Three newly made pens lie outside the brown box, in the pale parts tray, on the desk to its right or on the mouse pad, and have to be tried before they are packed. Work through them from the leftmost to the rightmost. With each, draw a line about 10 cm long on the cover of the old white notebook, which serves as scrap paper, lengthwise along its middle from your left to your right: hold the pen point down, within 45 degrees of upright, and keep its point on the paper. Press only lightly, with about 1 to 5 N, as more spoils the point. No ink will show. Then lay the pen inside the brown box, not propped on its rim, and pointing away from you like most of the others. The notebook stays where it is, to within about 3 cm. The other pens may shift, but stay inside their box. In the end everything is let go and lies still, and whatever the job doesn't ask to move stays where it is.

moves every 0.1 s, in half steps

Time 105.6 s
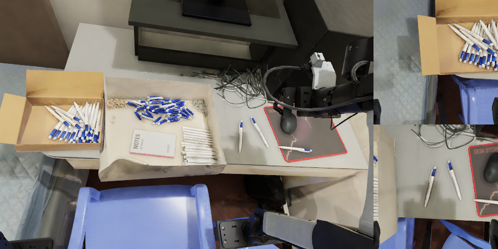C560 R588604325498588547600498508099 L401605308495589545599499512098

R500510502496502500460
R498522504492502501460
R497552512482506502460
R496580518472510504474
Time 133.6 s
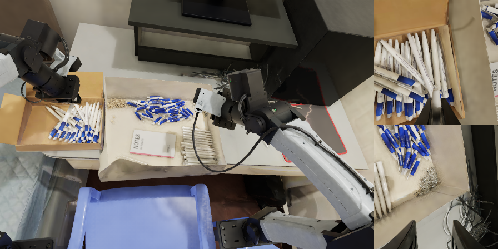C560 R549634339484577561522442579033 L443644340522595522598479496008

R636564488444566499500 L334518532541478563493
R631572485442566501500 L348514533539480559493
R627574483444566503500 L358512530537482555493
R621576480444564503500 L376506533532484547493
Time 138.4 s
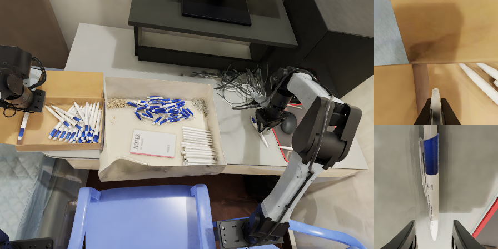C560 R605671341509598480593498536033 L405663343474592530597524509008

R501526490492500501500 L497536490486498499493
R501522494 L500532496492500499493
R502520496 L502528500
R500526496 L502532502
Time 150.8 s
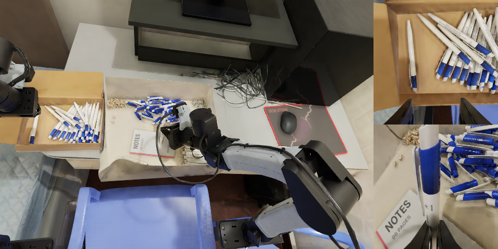C560 R508662330434557549574536557009 L420639326496596527599501513041

R538542479489498487492
R536540479489498487492
R538542479489498487492
R538542479489498487492
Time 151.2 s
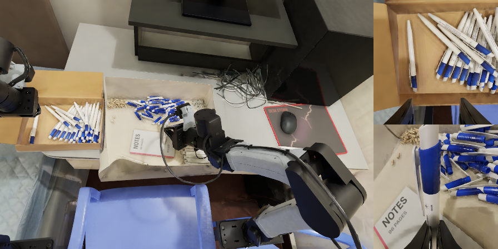C560 R511662330434557549574536557009 L420639326496596527599501513041

R536540479489498487492
R535540481489498487492
R531540481489498487492
R526540480489498487492
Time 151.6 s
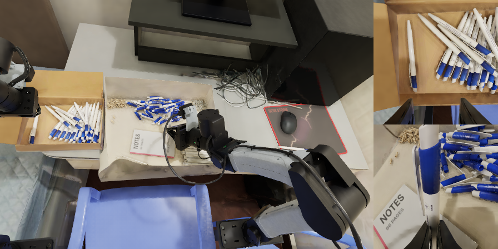C560 R512662330434557549573536558009 L420639326496596527599501513041

R524544480489500487492
R524544480489500487492
R524544480489500487492
R522544480487500487492
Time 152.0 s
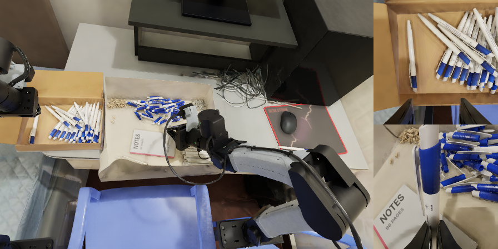C560 R513662330434556549573536558009 L420639326496596527599501513041

R522542480487500487492
R522542480487500487492
R500500500500500500492
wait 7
R500490500502500502492 L504498502
R498480500506498501492 L508498501500502496500
R492460501518490498492 L522494504497502490500
R486446501528480496492 L537492505495502484500
R476446502541466486492 L557490505488502477500
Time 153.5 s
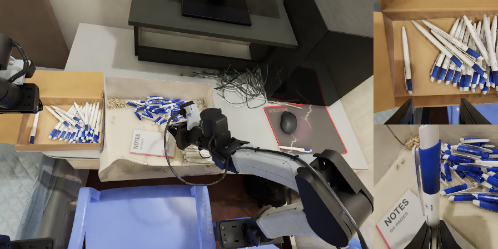C560 R512657331432552551571530563009 L423636328500595530599497511041

R466448503550456478492 L570496502481502471500
R456452502556448471492 L586502501475502464500
R451454496560442469492 L598502498470502458500
R449460490561438467492 L606496497468502453500
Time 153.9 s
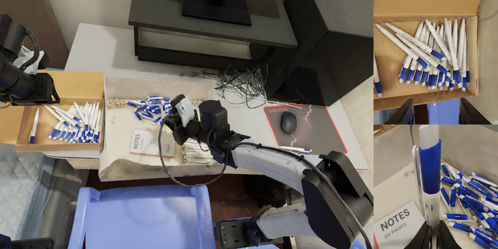C560 R507649332427547550557502582009 L435631331516595526598481509041

R451466488561438465492 L612492496466502451500
R451472486561436463492 L614490494464504449500
R451478486559436461492 L616490492464504449500
R451486486559436461492 L612492490464504451500
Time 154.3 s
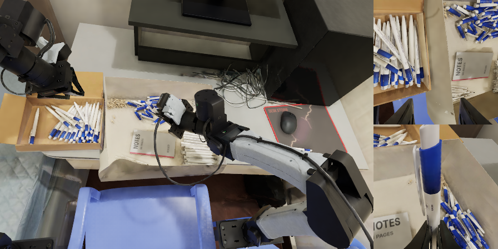C560 R501642333422544544531466589009 L451626334538591517591460509041

R452490484557436459492 L606494491464502453500
R452492482557438459492 L598494494464502457500
R454492482555438461492 L590494494466502459500
R458496479551442464492 L580496493469502465500
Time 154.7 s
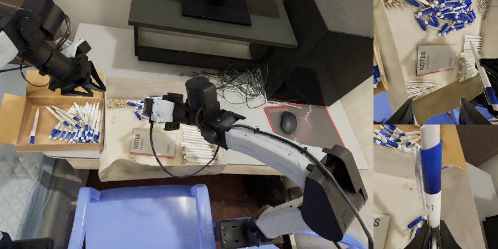C560 R495637334419546536499437578009 L465622336556583508582444511041

R464500481547444466492 L574500492469502467500
R468506481539450469492 L566502492472504472500
R470506482534454471492 L558508495474504476500
R476510482526462476492 L547516492474504482500
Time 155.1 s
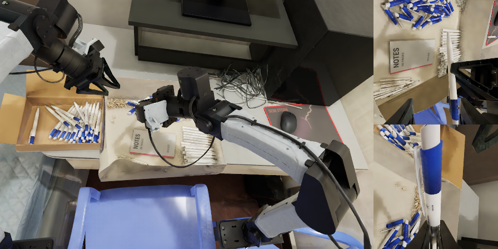C560 R491634334419550530475423559009 L474620337566575502575435513041

R478512480520468480492 L541522490475504486500
R484516481513474485492 L531524491477502490500
R487516483507480487492 L523524492481502494500
R489516487501484492492 L515524491484502495500
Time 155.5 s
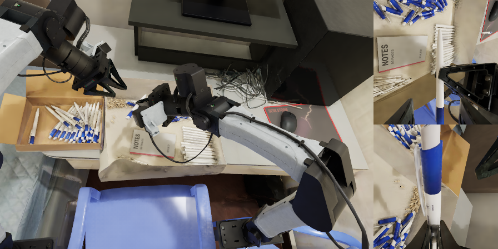C560 R490633333419552528465420548009 L478620337568573498572433515041

R489514487497488494492 L509522493486502495500
R489514487496490496492 L507522493486502495500
R489514489496492496492 L507524493486502497500
R489512489494492497492 L508524495486500497500
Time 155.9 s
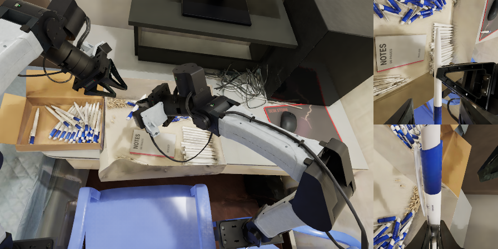C560 R490634333419553527463420546009 L478620336569572498572432515041

R491512489494492497492 L506524496486500497500
R489512489494494499492 L506524496486500497500
R491514489494494499492 L506524496486502497500
R491514489494494499492 L506524496486502497500
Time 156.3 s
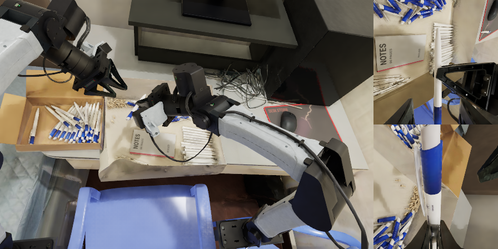C560 R490634333420553527463420546009 L478620337569572498572432515041

R491514489494494499492 L508524495486502497500
R491514489494494499492 L505524494486500497500
R491514489494494499492 L505524494486500497500
R491514489494494499492 L505524494486502497500
R491512489494494499492 L505524494486502497500
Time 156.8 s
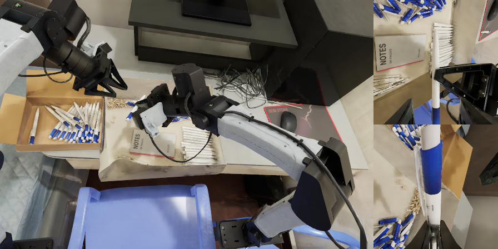C560 R489635333419553526462420547009 L478620337569572497572432516041

R493508493496496498492 L505524494486502497500
R496502496 L505524494486502499500
R498498498 L505524494486502499500
L504520496488500499500
